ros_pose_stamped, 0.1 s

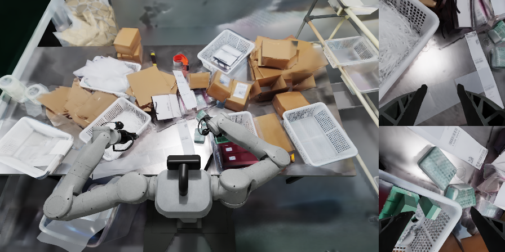R 408 -137 203, 38 10 -92, 71 60 36, 82. L 333 305 242, 39 -32 -86, -6 -95 32, 46. Camera -160 -40 1326, 46 2 -89, 0 -100 -2
right_pose: {position: {x: 0.4082, y: -0.1374, z: 0.2031}, orientation: {x: 0.428, y: 0.881, z: 0.131, w: 0.151}}
right_gripper: {position: 0.0822}
left_pose: {position: {x: 0.3326, y: 0.3048, z: 0.2418}, orientation: {x: 0.965, y: 0.002, z: 0.203, w: 0.164}}
left_gripper: {position: 0.0456}

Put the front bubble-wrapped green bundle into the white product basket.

right_pose: {position: {x: 0.3989, y: -0.1111, z: 0.1937}, orientation: {x: 0.307, y: 0.931, z: 0.067, w: 0.186}}
left_pose: {position: {x: 0.3308, y: 0.3100, z: 0.2408}, orientation: {x: 0.965, y: 0.007, z: 0.201, w: 0.166}}
left_gripper: {position: 0.0464}
